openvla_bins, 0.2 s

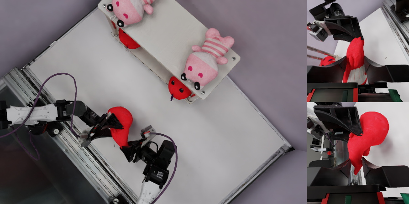R -115 181 1019, -76 -51 40, 60 -34 72, 36. L -154 125 1025, 75 65 8, -58 61 55, 56. Camera 1191, 0 -6 -100

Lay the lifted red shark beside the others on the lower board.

129 128 128 128 129 128 0 128 128 128 128 128 128 47
